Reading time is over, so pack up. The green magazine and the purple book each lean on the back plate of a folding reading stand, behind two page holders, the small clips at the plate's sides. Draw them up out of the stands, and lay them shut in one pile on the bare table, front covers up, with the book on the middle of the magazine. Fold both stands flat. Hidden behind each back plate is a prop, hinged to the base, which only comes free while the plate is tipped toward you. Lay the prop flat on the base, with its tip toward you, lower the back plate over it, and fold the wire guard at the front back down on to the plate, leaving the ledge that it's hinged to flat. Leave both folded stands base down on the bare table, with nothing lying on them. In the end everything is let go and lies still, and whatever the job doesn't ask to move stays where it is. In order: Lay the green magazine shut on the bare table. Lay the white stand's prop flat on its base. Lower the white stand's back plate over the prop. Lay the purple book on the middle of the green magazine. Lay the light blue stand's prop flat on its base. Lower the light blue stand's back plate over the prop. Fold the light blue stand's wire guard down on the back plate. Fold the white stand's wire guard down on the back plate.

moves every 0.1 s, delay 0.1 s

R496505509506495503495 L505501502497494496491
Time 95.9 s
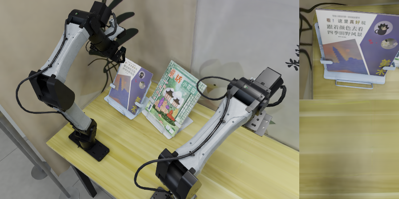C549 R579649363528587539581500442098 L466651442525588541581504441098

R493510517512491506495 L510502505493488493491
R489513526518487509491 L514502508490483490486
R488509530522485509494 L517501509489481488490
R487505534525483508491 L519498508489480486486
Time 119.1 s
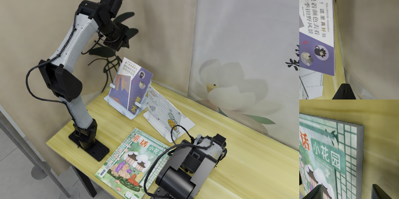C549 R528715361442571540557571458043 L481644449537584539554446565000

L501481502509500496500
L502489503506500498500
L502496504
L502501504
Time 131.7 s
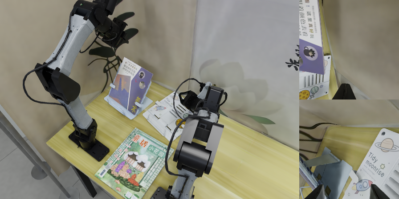C549 R540687422457540581568574499041 L481639450540580545552439560000

R464498517508476498500
R464499517508476498500
R464501516508476498500
R466504514506478499500
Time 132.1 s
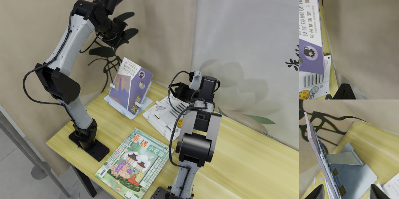C549 R529681430440531573567569526041 L481639450540580545552439560000

R470507511504481499500
R476510508502484499500
R485515503498489500500
R489518501496491500505
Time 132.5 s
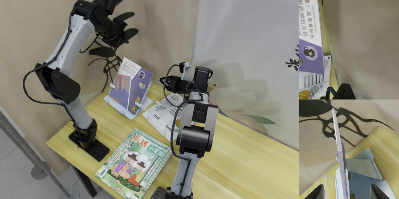C549 R518675437426524563562561549041 L481639450540580545552439560000

R490520500495492501505
R490521502495492501500
R490521501494493501500
R492522501493494501500
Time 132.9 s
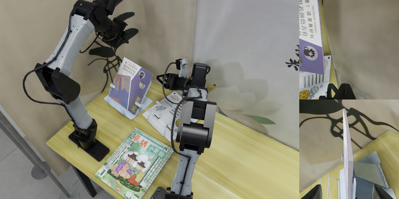C549 R515673438422522559559559556045 L481639450540580545552439560000

R493521500493494501500
R493521500493494501500
R493522500493494501500
R495524499492496501500
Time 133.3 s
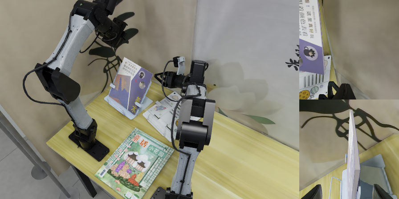C549 R513672440420521555556557560045 L481639450540580545552439560000

R497525498491498501500
R499526497491499501500
R500525497491499501500
R501525497491499502500
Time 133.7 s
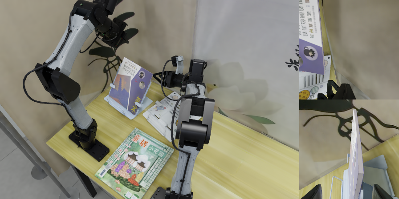C549 R512672440418521554555556562045 L481639450540580545552439560000

R501525497491499502500
R501522497491500502500
R501515497494500501500
R501507498497500500500
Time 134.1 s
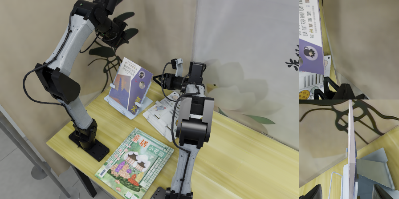C549 R512677440418523552554560559045 L481639450540580545552439560000

R501504498
R501503499
R502502500
hold
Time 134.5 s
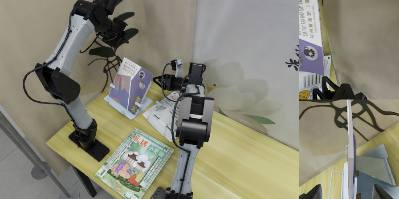C549 R512678439418524551554561558045 L481639450540580545552439560000

R492501508
R483500515
R484499515
R482494519501502500500
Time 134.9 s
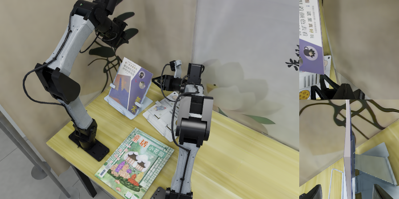C549 R508681441416525549552563557045 L481639450540580545552439560000

R486490520502503499500
R488489522503504499500
R490491519503504499500
R491492516503504499492
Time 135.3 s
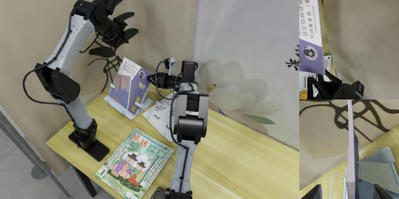C549 R504680444416525549552563557045 L481639450540580545552440560000

R493492516503503499492
R494491516503503499494
R494491516503503499500
R493491514503503499500
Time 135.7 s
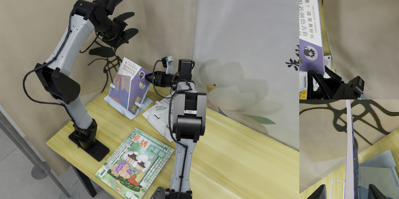C549 R502680446417525549553564556037 L481639450540580545552440560000

R492492514503503499500
R495492512503503499500
R497492511503503499500
R499491509503503499482
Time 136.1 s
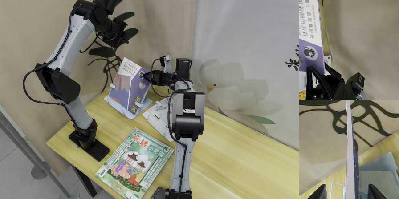C549 R500680448417525549553564556037 L481639450540580545552440560000

R500491509504503499482
R499491508504502499490
R499491508504502499500
R499493507503502499500
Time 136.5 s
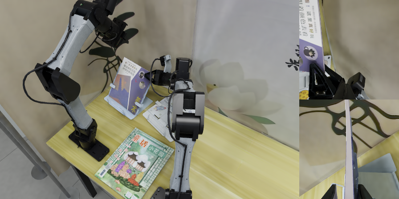C549 R500680449417525550553563556019 L481639450540580545552440560000

R499495504
R500498502501501500482
R501500501500500500482
R500499500500500500495
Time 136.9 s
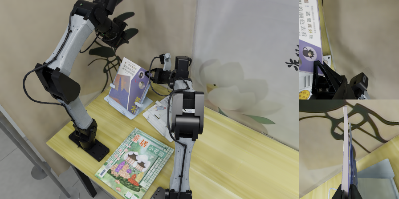C549 R500679450418525552555562556006 L481639450540580545552440560000

R500497499
R500496499
R500496499
R500496499
R500497499
R500497499
R500497499
R500497499
R500497499
R500497499
R500497499
R500497499
R500497499
R500497499
R500497499
R500497499
R499489499503499498497
R499481498506499495497
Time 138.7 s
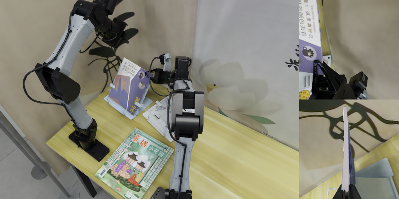C549 R500679450419525552555562556005 L481639450540580545552440560000

R491475490512500490497
R483470481517500486497
R476471473521500483497
R472475470521500482497
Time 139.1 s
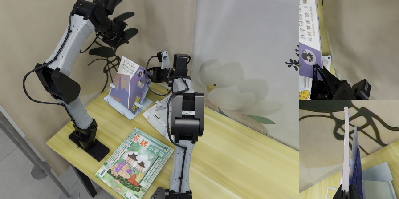C549 R497673447420527554560551562005 L481639450540580545552440560000

R472483470521500482496
R473487471522501482497
R474491471522501482497
R474493471521501483497
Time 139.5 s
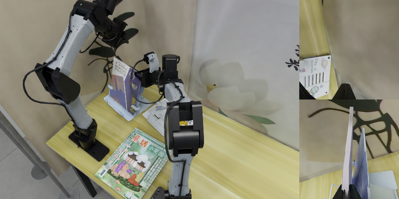C549 R486666435425531559566525571005 L481639450540580545552440560000

R477496475519502485497
R480498479518502486497
R485499484515502489497
R488499488513502491497
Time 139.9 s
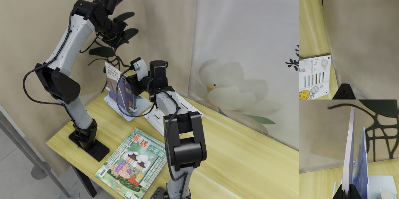C549 R479665426428531562567507574005 L481639450540580545552440560000

R493492493510502494497
R496485496508502495497
R498468498507502497497
R498452498506502498497
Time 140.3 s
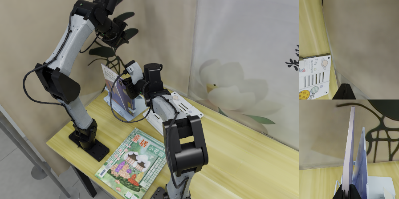C549 R476665423430533564567499574005 L481639450540580545552440560000

R497438498506502499497
R496433497506501500497
R498454496505501500497
R500479497
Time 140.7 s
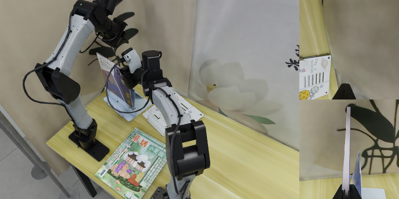C549 R475644423430529566567494574005 L481639450540580545552440560000

hold
R500505502
R500501503
R500499504
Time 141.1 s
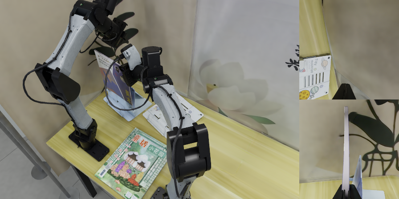C549 R475645422431531565567496574005 L481639450540580545552440560000

R500499504
R500499503
R500499503
R499499502
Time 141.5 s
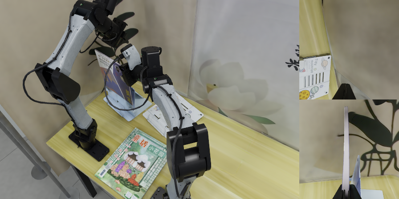C549 R475644422431531566568495573005 L481639450540580545552440560000

hold
R500502501
R500503500
R500503500
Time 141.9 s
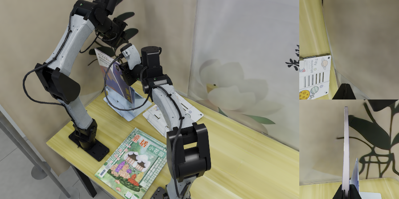C549 R475644422431529567568493573005 L481639450540580545552440560000

hold
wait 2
R512501491494500503497
R523501481489501505497
R530501473486501507497
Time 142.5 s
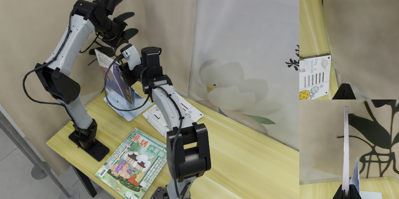C549 R476646422431531566568496573005 L481639450540580545552440560000

R536497466484501509497
R535494461483500511497
R530497460482499512497
R529503459479499512497
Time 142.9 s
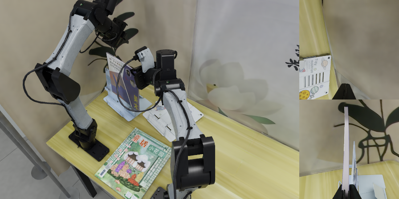C549 R489644415432533566572509569005 L481639450540580545552440560000

R528507458477499513497
R524508461478498512497
R519510462479498513497 L502515501496501503500
R515511462479498513497 L505529503493502506500
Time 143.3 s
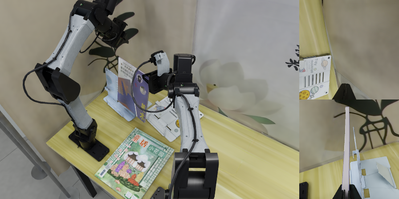C549 R499644408432536563572524565005 L481639450540580545552440560000

R514511461479498514497 L507543504490502509500
R508508468482498512497 L506536505492502508500
R506508468483498512497 L506535506493502508500
R506510468482499513497 L506535508494502508500
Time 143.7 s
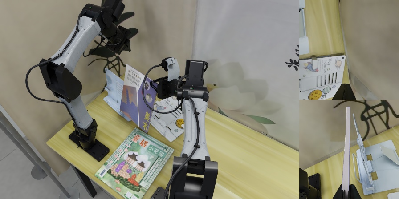C549 R506647402430539560572537559005 L483650450535587535557450565000

R509512465480500514497 L507542508493502510500
R505509470483499512497 L506534507494502509500
R502509469483499513497 L505535507494502509500
R501510468482499514497 L504536507495502509500
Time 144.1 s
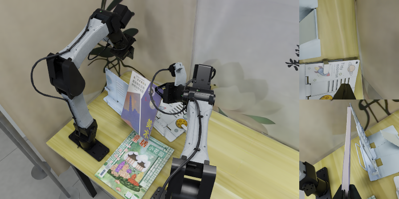C549 R510650397430541558571549551005 L485661451528592527562461568000

R504512466481500516497 L505544506493502510500
R501508470484499514497 L504535506494502509500
R498510470484499515497 L503536506494501509500
R497510469483499516497 L502537506494501509500
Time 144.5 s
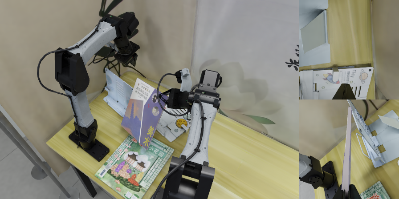C549 R514654393429543556569559542005 L486673452521596519565472570000

R499513467481500517497 L502545505493501510500
R497508472484499516497 L502537504494501509500
R494510472483499517497 L501537503494501509500
R494513473482499519497 L501538503494501509500
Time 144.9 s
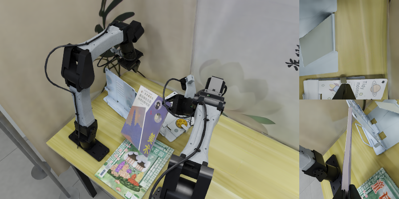C549 R517658388428545554567566534005 L488684453514598512568482571000

R495518472479500520497 L500545502493500510500
R495525471475500522497 L497551499492500511500
R492530471473500524497 L494551496493500510500
R490520475478500522497 L493535496495500507500
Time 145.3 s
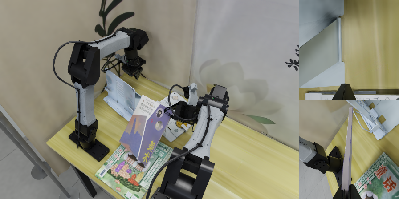C549 R519667384426546549562575523005 L488697453507600504570492571000

R487521477478500523497 L492529495497499505500
R486521479478500524497 L491526494498499505500
R487518481479500523497 L490523493498499505500
R487521481477501523497 L489522493498500504500
